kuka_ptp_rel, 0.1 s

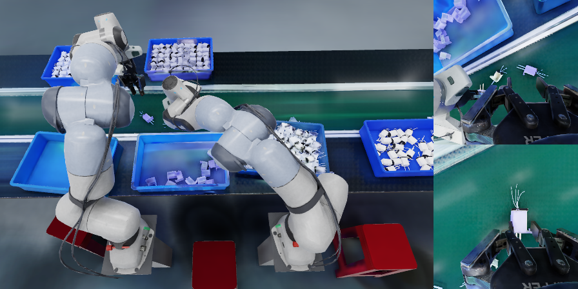R joints 58 53 -23 -81 2 137 -112, 606 110 34, 26 -15 -95, -43 -90 2, 38. L joints -15 30 25 -87 -19 95 39, 600 343 207, -32 -16 -94, 39 88 -28, 50. Camera -187 -21 1097, 49 0 -87, -2 -100 -1

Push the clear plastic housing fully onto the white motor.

R: PTP_REL {A1 -0.04, A2 0.18, A3 0.07, A4 0.03, A5 0.00, A6 0.15, A7 0.04}
R: GRIP(0.4)
L: GRIP(50.2)
